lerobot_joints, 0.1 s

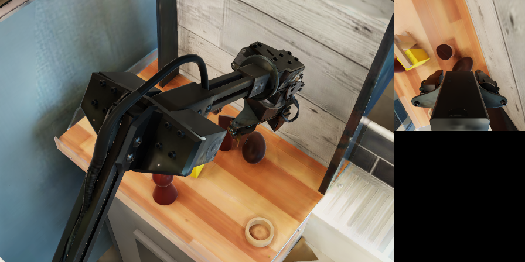R joints 4 41 -11 14 57 -75, 416 62 77, 4 20 -98, 95 -31 -2, 55. Camera 38 -166 672, 43 40 -81, 68 -74 0
{"j1.pos": 4.2, "j2.pos": 41.0, "j3.pos": -11.0, "j4.pos": 14.2, "j5.pos": 57.2, "j6.pos": -74.6, "grip.pos": 99}

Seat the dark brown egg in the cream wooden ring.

{"j1.pos": 3.7, "j2.pos": 43.0, "j3.pos": -11.5, "j4.pos": 15.3, "j5.pos": 55.9, "j6.pos": -73.5, "grip.pos": 100}
